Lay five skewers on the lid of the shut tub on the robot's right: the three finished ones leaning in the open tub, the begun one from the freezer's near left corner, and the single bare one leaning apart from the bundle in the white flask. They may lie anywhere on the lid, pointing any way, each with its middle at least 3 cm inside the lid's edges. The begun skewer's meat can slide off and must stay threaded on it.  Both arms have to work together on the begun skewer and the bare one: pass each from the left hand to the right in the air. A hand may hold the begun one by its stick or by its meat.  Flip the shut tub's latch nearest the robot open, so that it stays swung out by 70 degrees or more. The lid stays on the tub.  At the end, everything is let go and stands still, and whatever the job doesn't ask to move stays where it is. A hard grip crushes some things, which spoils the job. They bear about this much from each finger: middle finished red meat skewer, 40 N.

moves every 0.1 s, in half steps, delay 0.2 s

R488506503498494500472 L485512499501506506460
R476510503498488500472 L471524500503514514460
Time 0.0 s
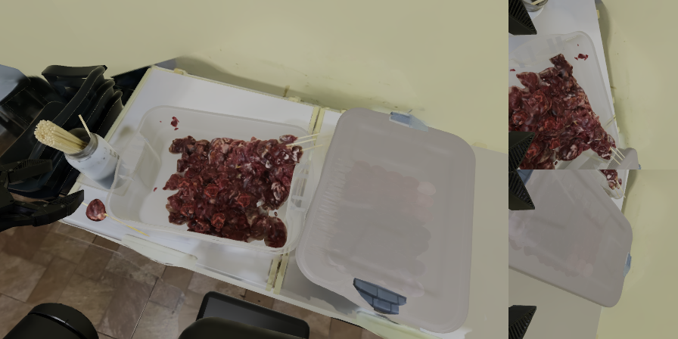C565 R618629244491560579600503510103e576636152 L409628307551558564579497439104e394637207

R456518506497478503477 L444548499501522522460
R445526509495474505489e495480470 L425564497502530528460e475460456
R429536512493466506500e498472464 L406580495504536534460e465448463
R422542508490460502500 L396588493503540540464
R412544512491456504500 L394592494502540543478
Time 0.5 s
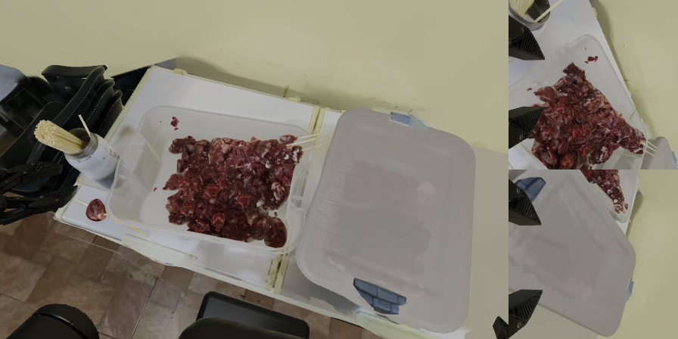C565 R608633246476561575596505527076e576634149 L397637308551564557563516424049e391633202

R407544514491454506500 L397588497504542542490
R405544514491454506500e536464486 L397586497505542540500e446446533
R402544512491454506500e549458491 L397586499505542540500e443442544
R408548509491454504500 L406600501502542543500
R408550511491454506500 L416608511504540542500
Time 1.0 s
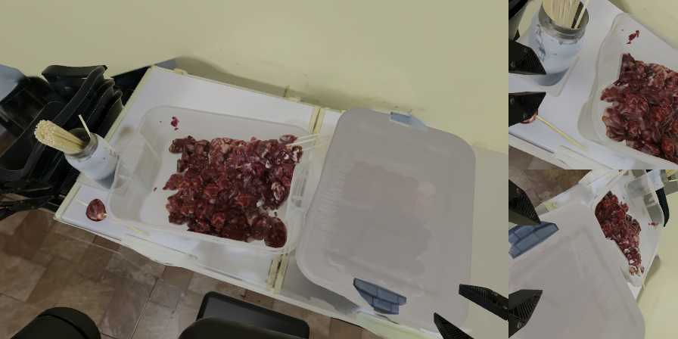C565 R585643250448564556578510562076e581628146 L371658308542580544518540410020e381623207

R420554510493464506500 L441614522505538538500
R430558510495474503500 L460618530506534534500
R448556508496484501500e521490512 L485604534505528523500
R462550505496490501500e514494507 L502586534504520516500
R477538499 L507558529502512510500
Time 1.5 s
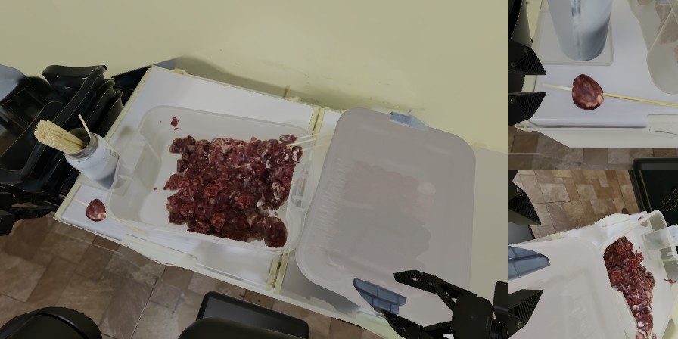C565 R565656253432565534555516582076e591624149 L354688311525590536472542414020e374617225

R485526499 L508536519501508506500
R494514501 L505516511
R498506500 L503504503
hold
hold
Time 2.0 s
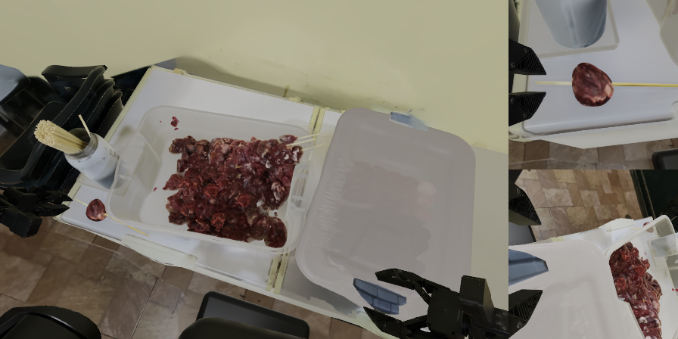C565 R560663253430565530552517583076e592624150 L354700316521591535461541417020e375618233

hold
R502502500
R504502499
R503504497
R503504497
R503504495
R503502495
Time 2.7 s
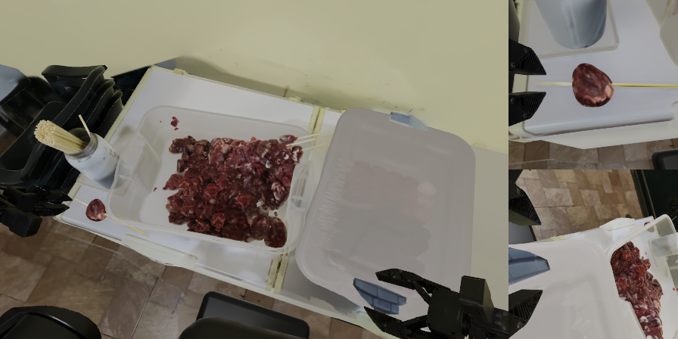C565 R561663253430565530552517583076e592624150 L354700316521591535461541417020e375617233

R505502497
R505502497
R503502497
R501502498
R500504498
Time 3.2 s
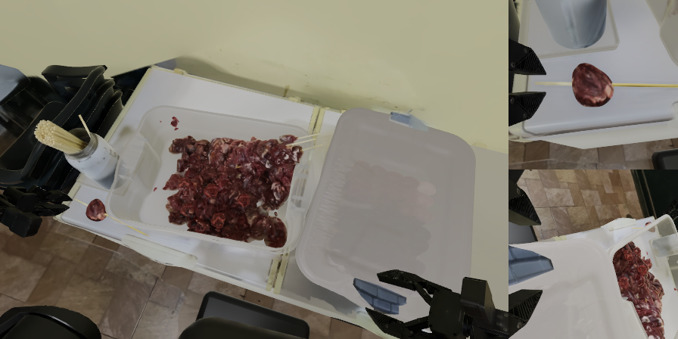C565 R562664253430565530552517583076e592623150 L354700316521591535461541417020e375617233

R500506498
R500506498
R500506498
R500506498
R500506500
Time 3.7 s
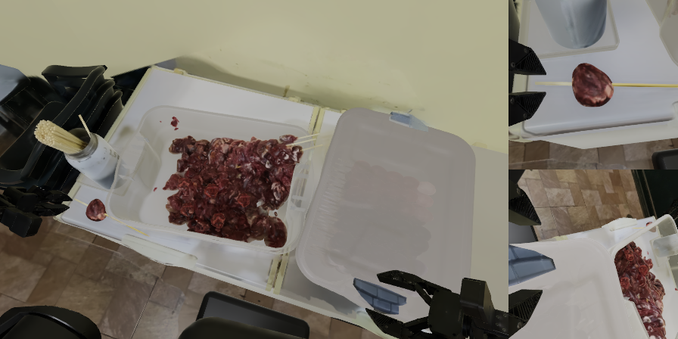C565 R562665253430565530552517584076e592623150 L354700316521591535461541417020e375617233

R500506500
R500504500
R500504500
R500506500
R500506498
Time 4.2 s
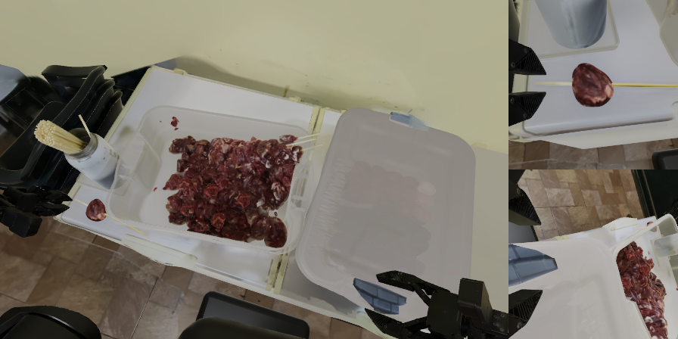C565 R562666253430565530552517583076e591624149 L354700316521591535461541417020e375617233

R500506498
R500506500
R500506500
R500506500
hold
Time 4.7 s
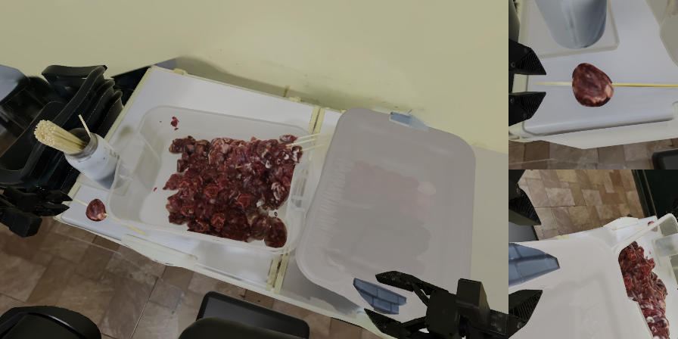C565 R562667252430565530552517583076e591624149 L354700316521591535461541417020e375617233

R500504500
R500500500
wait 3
R495498489 L503512505
R491496479 L504522509
R488496466 L505532513
R487496460 L506538519
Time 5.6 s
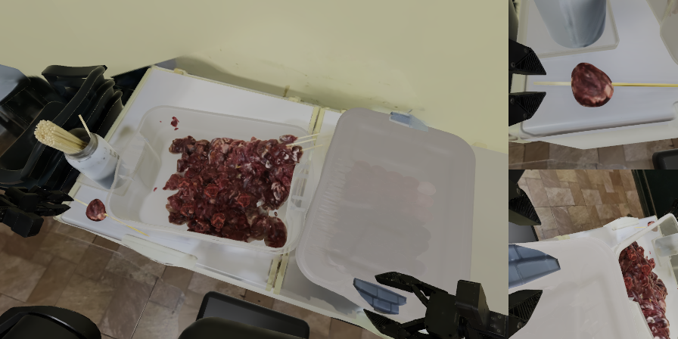C565 R562667252430565530553517583076e590623148 L355701316521591535461541418020e375618234

R484496450 L508538519
R481494443 L508534519
R479498437 L506526515
R482500441 L505520513
R486500450 L502510510
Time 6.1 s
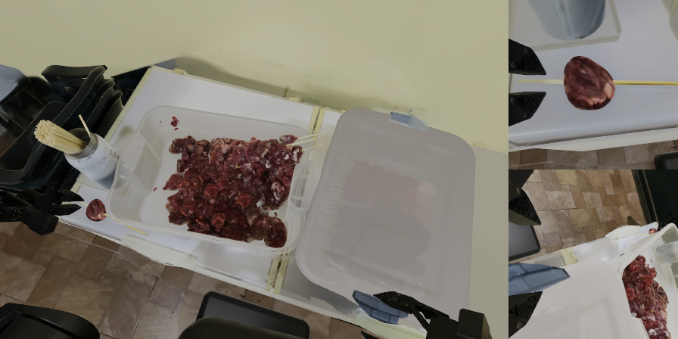C565 R558666241430565531553517583076e581619139 L357711319521591535461541417020e376619240

R489498460 L501502504
R491482471
R491470478
R497454495
R502444508e520486499
